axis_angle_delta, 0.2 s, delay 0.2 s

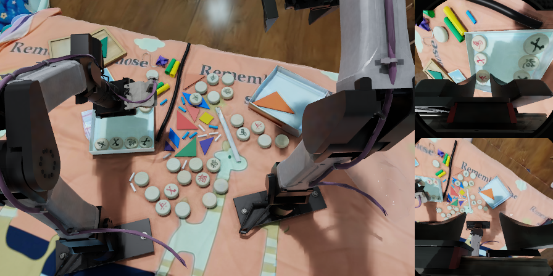R 276 -253 319, 45 -2 -89, -2 -100 1, 87. L 342 135 50, 24 -33 -92, -94 17 -30, 35. Camera -123 4 716, 43 -11 -90, -24 -97 0

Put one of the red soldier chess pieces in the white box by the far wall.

right position: 0.0 0.0 0.0
left position: 0.0 0.1 -1.5; rotation: 0.21 0.98 0.00 1.9; gripper: 0.0
